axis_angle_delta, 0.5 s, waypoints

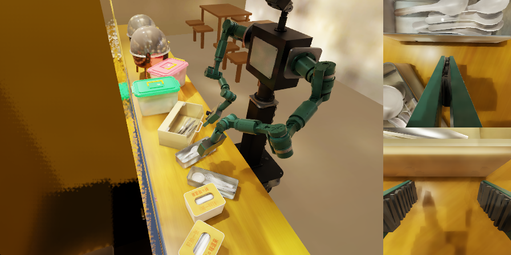R 321 -114 34, 47 -34 -82, -59 -81 0, 71. L 459 253 107, 7 -35 -93, -94 -35 6, 0. Camera 802 1058 1012, -23 -74 -63, -95 30 0

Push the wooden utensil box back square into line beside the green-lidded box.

right position: 1.3 -1.1 0.1; rotation: -0.34 0.54 0.77 0.5; gripper: 7.2
left position: 0.0 0.0 0.0; rotation: 0.26 -0.55 0.79 0.1
